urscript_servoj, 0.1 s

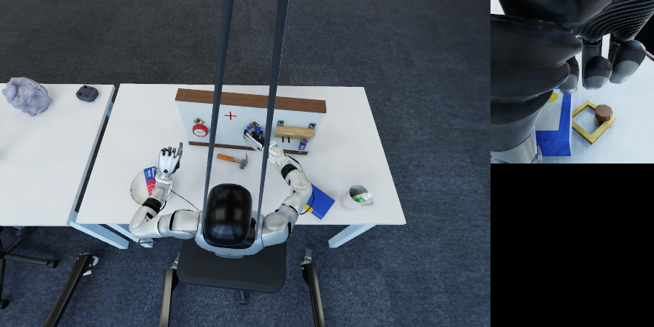R joints -63 -40 86 31 -92 22 -26, 456 -46 172, 87 2 -50, -2 100 0, 56, tips -36 60 134, -35 131 130, -32 75 77, -47 78 73, -57 81 60. L joints 9 62 -18 -5 44 11 65, 311 236 219, 93 -34 -17, 10 -22 97, 34, tips 12 74 133, 10 121 131, 14 81 76, 29 84 75, 42 84 66. Camera -196 -47 1057, 48 3 -88, 9 -100 2
servoj([-1.1050, -0.6910, 1.5044, 0.5404, -1.5978, 0.3765, -0.4563]) # right
rq_move(84) # right
set_thumb([-0.036, 0.060, 0.134]) # right
set_index([-0.035, 0.131, 0.130]) # right
set_middle([-0.032, 0.075, 0.077]) # right
set_ring([-0.047, 0.078, 0.073]) # right
set_little([-0.057, 0.081, 0.060]) # right
servoj([0.1561, 1.0792, -0.3164, -0.0814, 0.7601, 0.1903, 1.1404]) # left
rq_move(152) # left
set_thumb([0.012, 0.074, 0.133]) # left
set_index([0.010, 0.121, 0.131]) # left
set_middle([0.014, 0.081, 0.076]) # left
set_ring([0.029, 0.084, 0.075]) # left
set_little([0.042, 0.084, 0.066]) # left

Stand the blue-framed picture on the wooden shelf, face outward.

servoj([-1.1046, -0.6930, 1.5014, 0.5332, -1.5955, 0.3772, -0.4459]) # right
rq_move(214) # right
set_index([-0.035, 0.131, 0.131]) # right
rq_move(147) # left
set_thumb([0.013, 0.074, 0.132]) # left
